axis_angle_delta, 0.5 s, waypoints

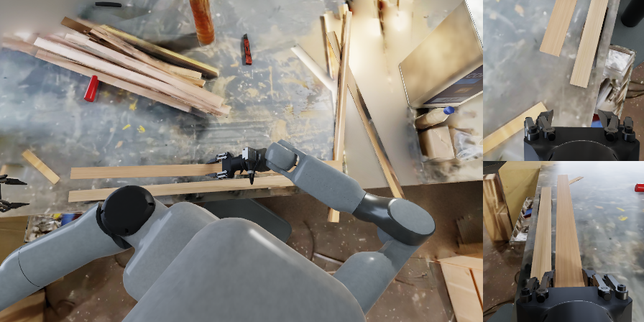R 204 228 95, -47 67 -57, 81 58 0, 43. L -216 674 161, 17 -13 -98, -60 -80 0, 72. Camera 111 12 972, 21 14 -97, 56 -83 0

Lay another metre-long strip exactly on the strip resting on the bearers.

right position: -3.1 0.3 -1.8; rotation: -0.20 0.16 0.97 1.4; gripper: 0.0
left position: 0.0 0.0 0.0; rotation: 0.22 0.43 -0.88 0.5; gripper: 7.2
